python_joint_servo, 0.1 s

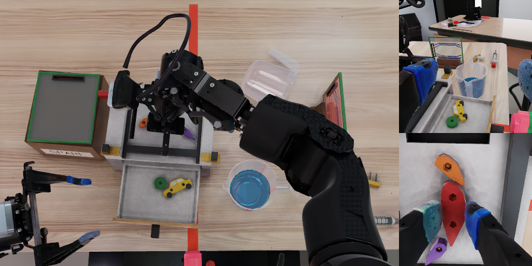R joints 56 4 -75 59 49 31 -68, 307 53 116, 1 21 -98, 100 -8 0, 19. L joints -2 -76 62 88 -9 -21 -82, 133 139 250, 18 -97 13, -98 -19 -7, 67. Camera 44 -13 896, 29 0 -96, -1 -100 0
right.servo_j([0.981, 0.063, -1.308, 1.034, 0.850, 0.546, -1.193])
right.gripper.move(0.019)
left.servo_j([-0.029, -1.330, 1.074, 1.535, -0.155, -0.373, -1.430])
left.gripper.move(0.067)

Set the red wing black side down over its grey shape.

right.servo_j([0.979, 0.065, -1.310, 1.037, 0.840, 0.542, -1.187])
right.gripper.move(0.030)
